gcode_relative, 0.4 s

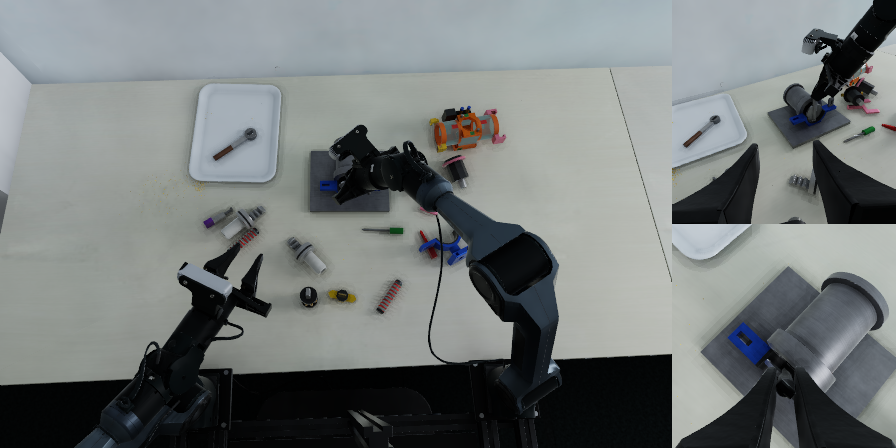R 424 -16 101, 40 34 -85, 65 -76 1, 12. L 221 179 213, 87 -45 -23, -46 -89 0, 43. Camera -5 42 993, 34 -2 -94, -3 -100 1

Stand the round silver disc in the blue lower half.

T1 G91 G1 X7.7 Y-2.4 Z2.8 A-0.1 B3.8 C-0.4 S0.0
T2 G91 G1 X0.0 Y0.0 Z0.0 A0.0 B0.0 C0.0 S41.9
